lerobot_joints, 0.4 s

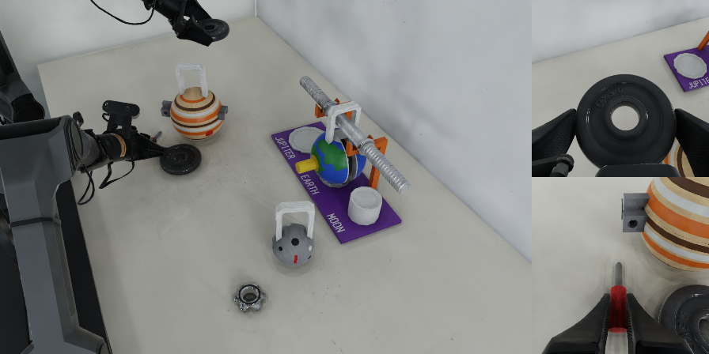R joints 77 136 -85 72 -25 -52, 218 243 25, 55 59 -59, 73 -68 1, 15. L joints 23 94 -62 -57 39 84, 425 361 199, 70 -26 -66, -35 -94 -1, 94. Camera 126 -558 669, 31 64 -71, 89 -45 -1
{"right_j1.pos": 77.2, "right_j2.pos": 136.2, "right_j3.pos": -84.8, "right_j4.pos": 72.1, "right_j5.pos": -25.3, "right_j6.pos": -51.9, "right_grip.pos": 15, "left_j1.pos": 23.2, "left_j2.pos": 94.2, "left_j3.pos": -62.4, "left_j4.pos": -57.5, "left_j5.pos": 39.0, "left_j6.pos": 84.0, "left_grip.pos": 94}

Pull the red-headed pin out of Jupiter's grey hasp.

{"right_j1.pos": 77.7, "right_j2.pos": 137.7, "right_j3.pos": -86.0, "right_j4.pos": 71.2, "right_j5.pos": -25.5, "right_j6.pos": -51.0, "right_grip.pos": 0, "left_j1.pos": 23.2, "left_j2.pos": 94.2, "left_j3.pos": -62.4, "left_j4.pos": -57.5, "left_j5.pos": 39.0, "left_j6.pos": 84.0, "left_grip.pos": 53}
